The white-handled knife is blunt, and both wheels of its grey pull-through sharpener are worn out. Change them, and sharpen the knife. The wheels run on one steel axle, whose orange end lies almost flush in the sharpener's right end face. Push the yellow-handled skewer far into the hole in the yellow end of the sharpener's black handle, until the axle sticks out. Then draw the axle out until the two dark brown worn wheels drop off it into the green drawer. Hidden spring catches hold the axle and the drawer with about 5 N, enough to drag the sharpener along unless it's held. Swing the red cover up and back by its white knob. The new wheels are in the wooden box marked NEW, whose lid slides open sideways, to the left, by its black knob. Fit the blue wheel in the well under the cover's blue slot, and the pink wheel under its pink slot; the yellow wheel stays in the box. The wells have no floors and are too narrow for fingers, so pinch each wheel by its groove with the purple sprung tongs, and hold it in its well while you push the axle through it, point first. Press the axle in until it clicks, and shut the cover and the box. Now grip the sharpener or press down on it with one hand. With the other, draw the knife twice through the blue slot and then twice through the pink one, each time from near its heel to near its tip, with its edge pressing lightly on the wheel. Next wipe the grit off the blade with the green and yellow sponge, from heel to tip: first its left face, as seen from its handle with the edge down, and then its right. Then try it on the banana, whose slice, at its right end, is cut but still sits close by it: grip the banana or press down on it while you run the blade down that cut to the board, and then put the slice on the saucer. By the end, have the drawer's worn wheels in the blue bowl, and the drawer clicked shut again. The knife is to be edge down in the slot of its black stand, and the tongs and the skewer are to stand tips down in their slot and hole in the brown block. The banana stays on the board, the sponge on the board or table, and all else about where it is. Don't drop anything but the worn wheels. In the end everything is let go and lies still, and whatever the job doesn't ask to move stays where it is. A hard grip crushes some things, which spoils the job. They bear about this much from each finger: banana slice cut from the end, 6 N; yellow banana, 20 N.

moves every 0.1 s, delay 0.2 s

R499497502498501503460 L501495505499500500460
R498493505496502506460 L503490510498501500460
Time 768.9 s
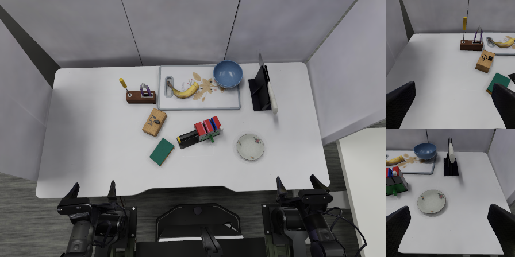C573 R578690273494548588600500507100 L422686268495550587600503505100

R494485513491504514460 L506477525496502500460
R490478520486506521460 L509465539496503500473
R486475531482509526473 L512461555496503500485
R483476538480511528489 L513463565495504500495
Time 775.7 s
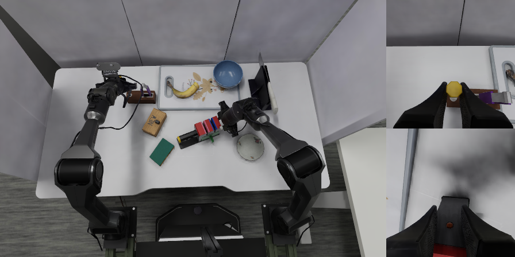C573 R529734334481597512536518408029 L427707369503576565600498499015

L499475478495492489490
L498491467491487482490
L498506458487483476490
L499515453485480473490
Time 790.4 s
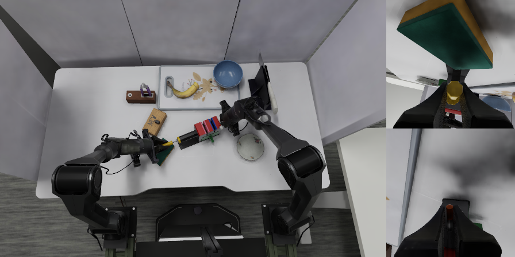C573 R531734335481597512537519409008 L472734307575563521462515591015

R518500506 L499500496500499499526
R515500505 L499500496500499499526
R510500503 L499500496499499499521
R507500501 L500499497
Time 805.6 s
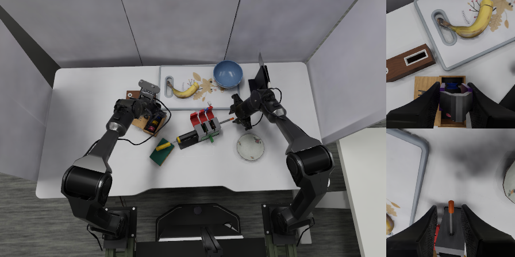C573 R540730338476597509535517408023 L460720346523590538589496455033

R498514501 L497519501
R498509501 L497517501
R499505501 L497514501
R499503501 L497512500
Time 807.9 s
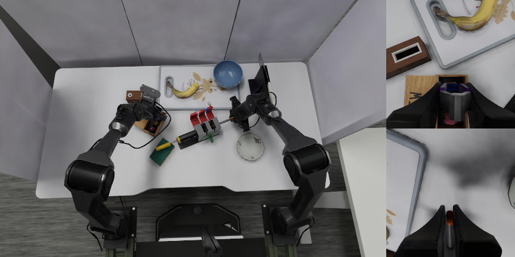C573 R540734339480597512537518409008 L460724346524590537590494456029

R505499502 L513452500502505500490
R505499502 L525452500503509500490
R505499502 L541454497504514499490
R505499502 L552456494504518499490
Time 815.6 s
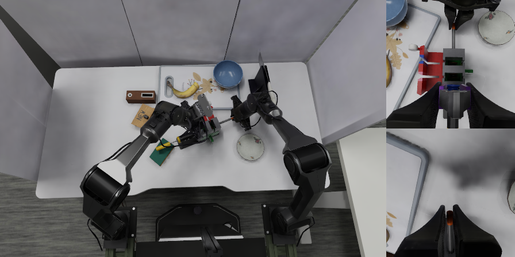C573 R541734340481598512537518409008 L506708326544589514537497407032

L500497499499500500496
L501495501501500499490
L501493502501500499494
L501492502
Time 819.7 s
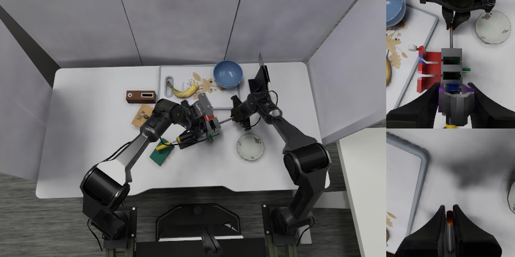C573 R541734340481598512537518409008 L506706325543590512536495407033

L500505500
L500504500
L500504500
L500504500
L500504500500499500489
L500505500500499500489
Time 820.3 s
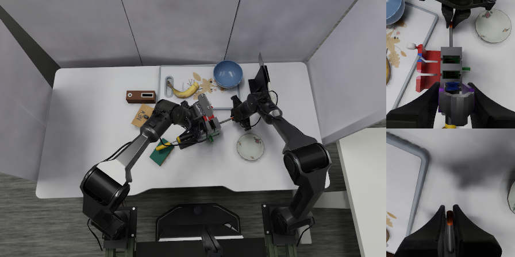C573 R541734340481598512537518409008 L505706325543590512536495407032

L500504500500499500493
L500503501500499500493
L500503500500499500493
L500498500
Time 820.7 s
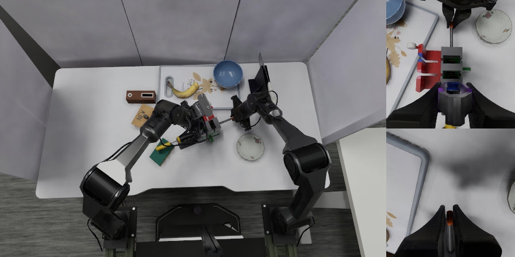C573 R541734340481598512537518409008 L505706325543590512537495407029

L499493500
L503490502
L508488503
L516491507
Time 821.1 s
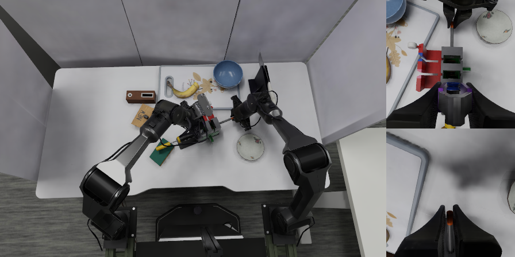C573 R541734340481598512537518409008 L505705325543590513538495407029

L524498508
L528503509
L529504510
L521508507
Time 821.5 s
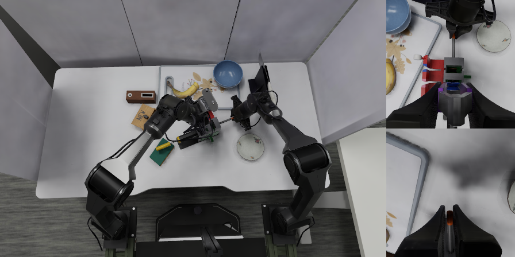C573 R541734340481598512537518409008 L512702328543589514538496408029

L513511504
L506510501
L503507500
L502504501
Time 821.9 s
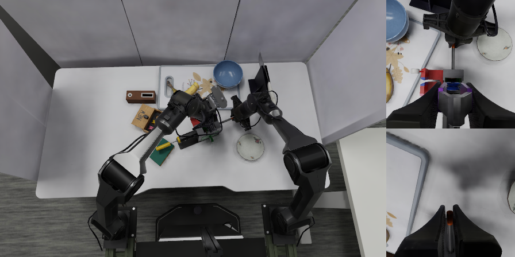C573 R541734340481598512537518409008 L517704330542590513538495408029

L502503501
L503503501
L502503501
L502503501
L502503500
L502503500
L502503500
L502503500
L502503501
L502502501
L502502501
L502501501
hold
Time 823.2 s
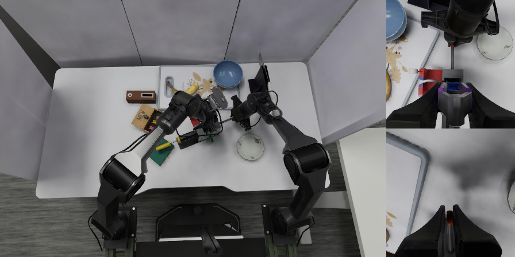C573 R541734340481598512537518409008 L517705330542590512538495407029

hold
hold
hold
hold
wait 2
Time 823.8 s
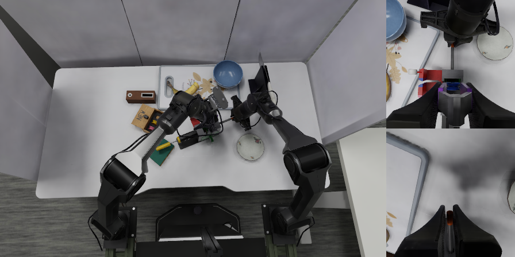C573 R541734340481598512537518409008 L517705331542590513538495407029

L499495500
L499491500
L490492496
L480496491
L472499487
L469501487499501501490
L473501490
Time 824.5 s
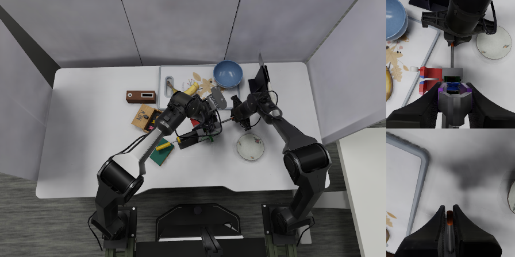C573 R541734340481598512537518409008 L514703328542590513538496407029

L478502491
L486504494
L493507496
L497508497
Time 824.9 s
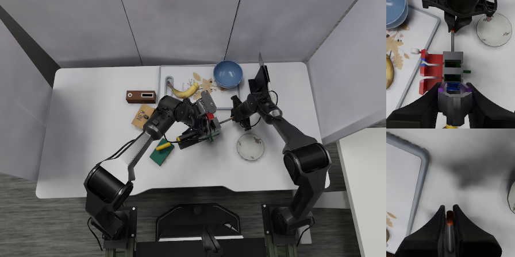C573 R541734340481598512537518409008 L506704326541590512537496407029

L498508497
L498505498
L498502498
L498500497500500500508
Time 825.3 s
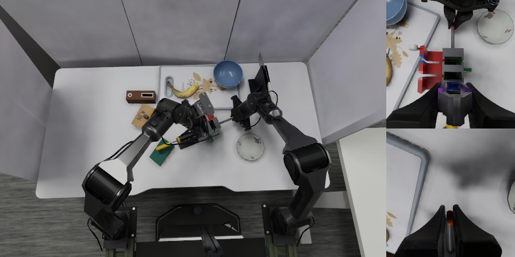C573 R541734340481598512537518409008 L506706326541590513537496407029

L498501497
L497501497
L497500498
L497500498
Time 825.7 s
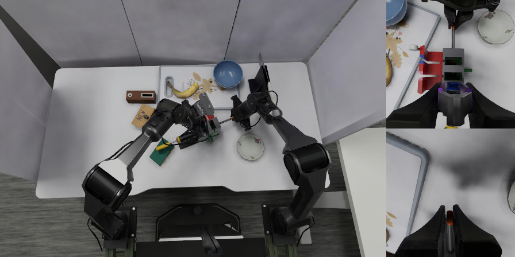C573 R541734340481598512537518409008 L506706326541590513537496407030

L497503498
L497505498
L497508498
L497510497
L497512497
L497514496
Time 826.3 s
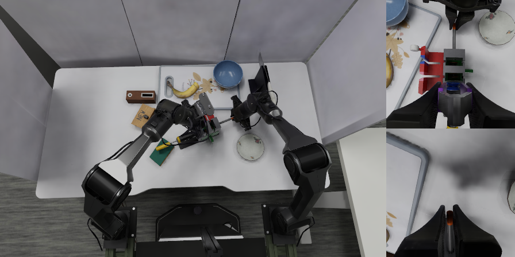C573 R541734340481598512537518409008 L506707326542590514538497407029

L497511496
L497510496
L497510496497501501500
L496510495497501501500
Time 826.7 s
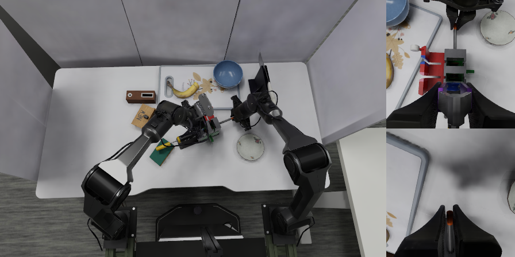C573 R541734340481598512537518409008 L506707326542589515538498407029

L496510495497501501500
L497510495497500501500
L497510495496500501500
L497510495496500501500
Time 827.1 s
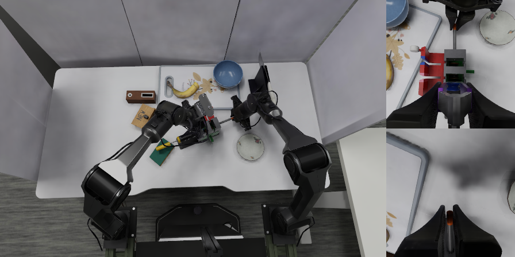C573 R541734340481598512537518409008 L506707326543589515537498407029

L497510495497500501500
L497510495497500501500
L497510495496500501500
L497510495496500501500
L497510495496500502500
L497510495496500502500
L497510495497500501500
L496510495497500501500
L496510495497500502500
L496510495496500502500
L496510495496500501500
L496510495497500502500
L496510495497500502500
L496510495497500502500
L496510495497500502500
L496510495496500502500
L496510495496500502500
L495509494496500502500
L494508494495500502500
L494508494495500502500
L495508493495500502500
L496508493496500502500
L496508494496500502500
L495508494496500502514
L495508493495500502500
L495508493496500502496
L496507494496500502490
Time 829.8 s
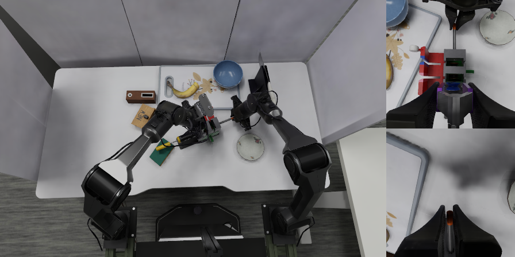C573 R541734340481598512537518409008 L506708326542589515537498407040

L496507494496500502494
L496507495496500502500
L496507495497501502500
L495507495497501502500
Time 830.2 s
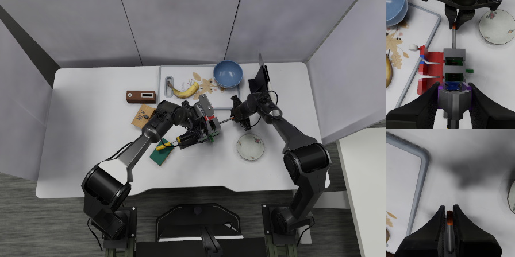C573 R541734340481598512537518409008 L506708326542590514537497407034

L496505495497501502500
L496503495497501502500
L496501494496501502500
L496499495497500502500
L496499496
L496500497
L497500497
L497500497
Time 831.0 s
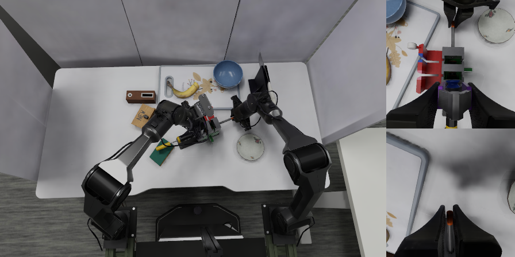C573 R541734340481598512537518409008 L506708325541590513538496407034

L497500497
L497500497
L497500497
L497500498
L498500499
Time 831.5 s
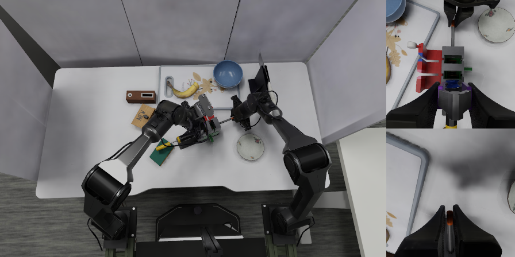C573 R541734340481598512537518409008 L506708325541590512537496407034

hold
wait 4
L500498499
L501496500500500499500
L502495501
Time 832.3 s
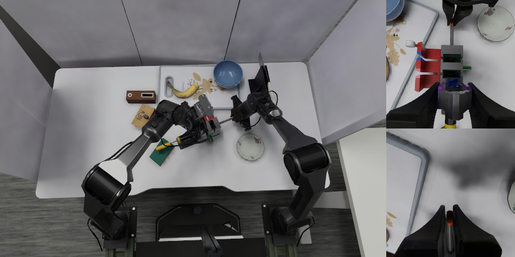C573 R541734340481598512537518409008 L505708324541591511537495407034

L503493502502500498500
L503494502
L502496501
L502497501
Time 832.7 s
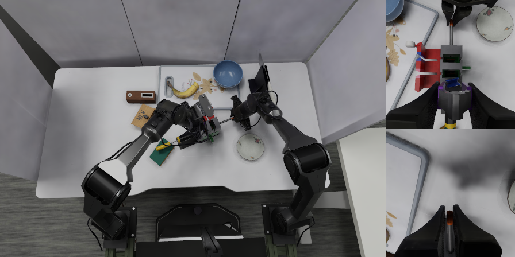C573 R541734340481598512537518409008 L505707324541591512537495407034

L502498502
L502498502
L502498502
L502499501501500499489
L502499502501500499488
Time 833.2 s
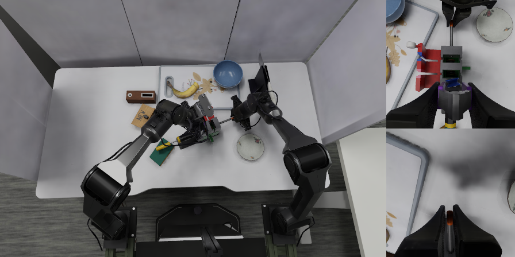C573 R541734340481598512537518409008 L505706324541590512537496407034

L502498502501500499493
L502498502
L502498502
L502498501
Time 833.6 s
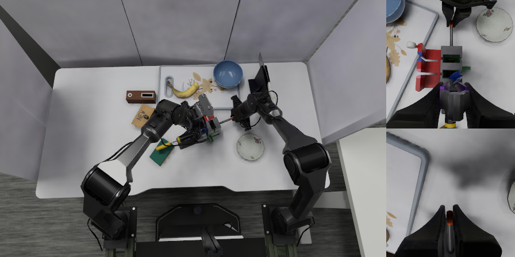C573 R541734340481598512537518409008 L505706324541590512537496407025

L502494501
L502489501
L505486502
L507486503
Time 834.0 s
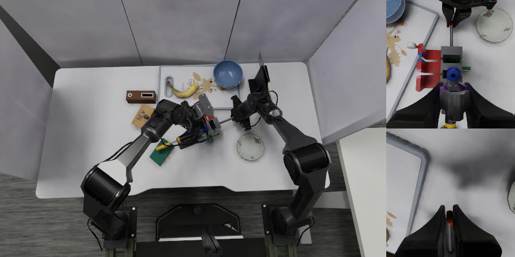C573 R541734340481598512537518409008 L506705325541590512537496407025

L515490506
L522497508
L527503509
L528505509
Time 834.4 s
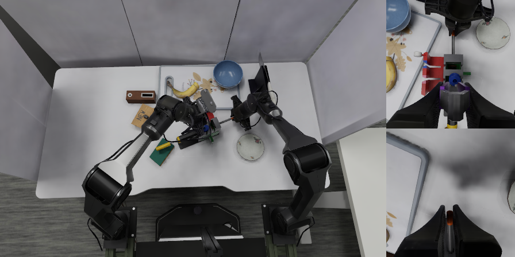C573 R541734340481598512537518409008 L511700328543589514537497407025

L520508506
L512511504
L505510501
L503507501
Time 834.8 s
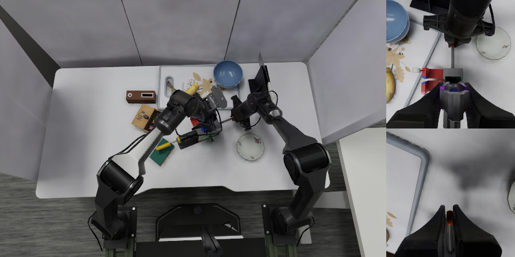C573 R541734340481598512537518409008 L516702330542590513537496407025

L503504501
L503503501
L502503501
L502503501
L502503501
L502503501
L502503501
L502503501
L502502501
hold
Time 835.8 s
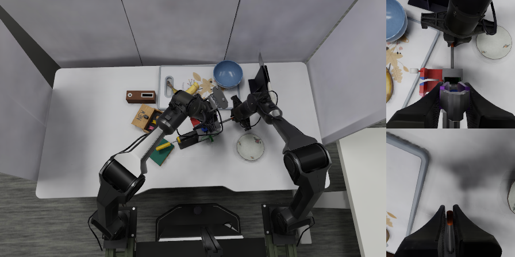C573 R541734340481598512537518409008 L517703330541590513537496407025

hold
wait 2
R498500499 L500492500
R496500498 L500485500
R495500497 L491478490500496500500
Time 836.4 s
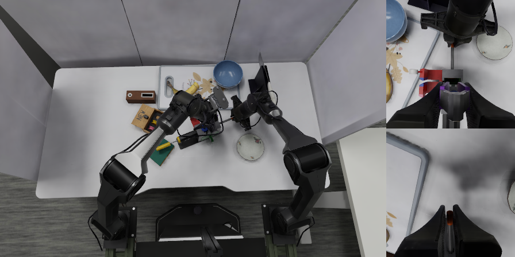C573 R541734340481598512537518409008 L517703330542590513537496407025

R494500496500501501500 L481475479498493501500
R495500497 L464483463498487502500
R496501497 L452493451497483502500
R497501498499500500520 L446505445498482502500
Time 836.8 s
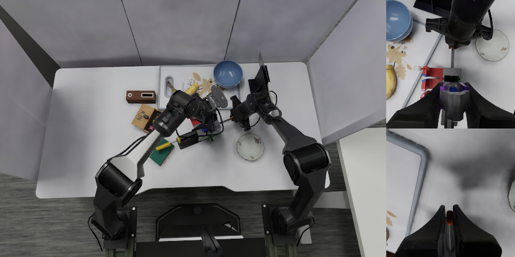C573 R540734339481598511537518409008 L511696323540590517546496411025

R497501498500500500520 L445511447500483501500
R498501498500500500513 L446518449501484500500
R498501498 L446522451501485499500
R499494498 L448528453501487499500
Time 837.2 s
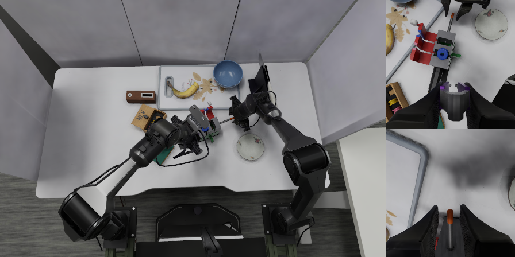C573 R540734339481598512537518409027 L493699304534591523562497422025

R499486498 L450531455501488499500
R498473497 L462537467501492499500
R497463496498500501500 L473542478501494499500
R490465491496500504514 L486545490501497499500
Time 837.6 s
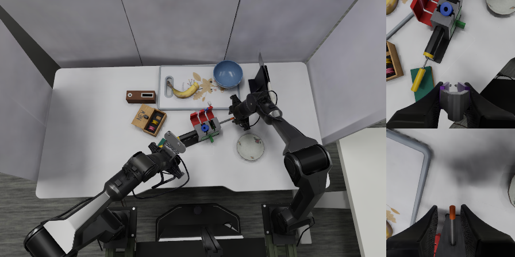C573 R540730340480597513536519409027 L479708290531591527571497430025

R484471486493500507514 L494546496
R473482479490501513508 L499542500
R464489475488501518500 L500539500
R459490474487501521500 L499529500
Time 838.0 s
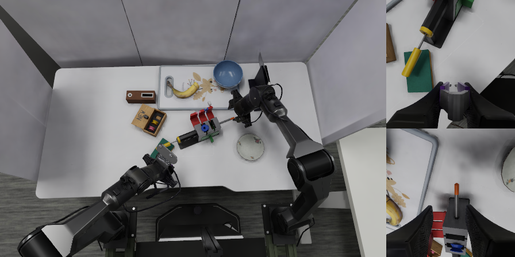C573 R535718337472596507533517407041 L476724288532590529573497431025

R458489473487501522500 L499522499
R461490475488501520500 L498514498
R463491477489500518500 L498508498
R470500482492500513500 L497505497
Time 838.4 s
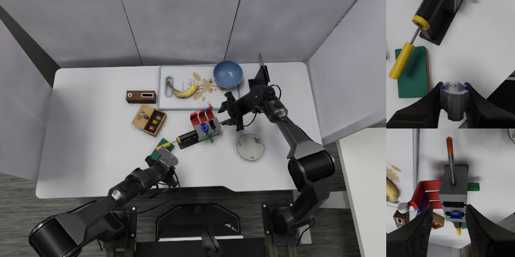C573 R524715331453588499527513405041 L476729288532590530573497431025

R475508486494499508500 L497505497
R482516490496499504500 L497505497499500501504
R485520494497499501500 L497505497
R491518497 L497505496
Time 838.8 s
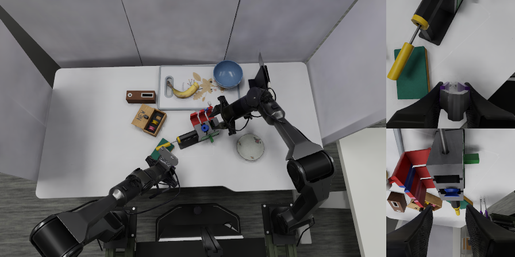C573 R516714326443582493526510404041 L476729288532590530573497431027

R494514498 L496505496
R497510498 L496505497
R498508498 L496505497
R498508498 L496505497
